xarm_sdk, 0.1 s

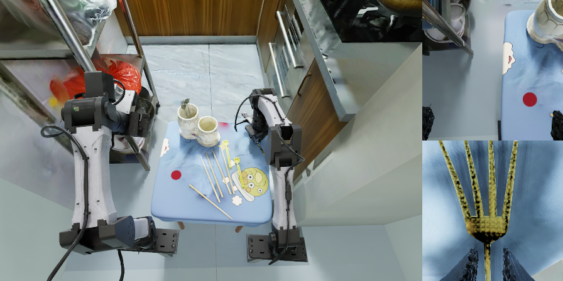R 437 -181 14, -20 -10 -98, 46 -89 0, 22. L 280 273 304, 48 0 -87, -2 -100 -1, 94. Camera -102 19 869, 52 1 -85, 5 -100 2
right.set_servo_cartesian([437.4, -181.1, 14.0, -180.0, 12.8, 27.7])
right.set_gripper_position(199)
left.set_servo_cartesian([280.4, 273.0, 303.7, -179.5, -29.0, -1.3])
left.set_gripper_position(850)

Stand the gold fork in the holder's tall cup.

right.set_gripper_position(140)
left.set_servo_cartesian([280.3, 273.0, 303.8, -179.5, -29.0, -1.3])
